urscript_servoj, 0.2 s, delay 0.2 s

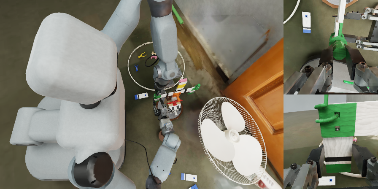R joints 150 -64 130 76 36 20 -44, 271 191 272, -23 96 -14, 97 23 -2, 42. L joints -78 -73 138 -131 164 8 -24, 264 189 366, -7 0 -100, 31 -95 -2, 17. Camera 159 -190 1290, 1 38 -93, 100 -3 0
servoj([2.6196, -1.1231, 2.2738, 1.3320, 0.6315, 0.3557, -0.7717]) # right
rq_move(150) # right
servoj([-1.3552, -1.2678, 2.4158, -2.2815, 2.8555, 0.1400, -0.4149]) # left
rq_move(211) # left

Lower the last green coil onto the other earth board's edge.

rq_move(255) # right
rq_move(144) # left
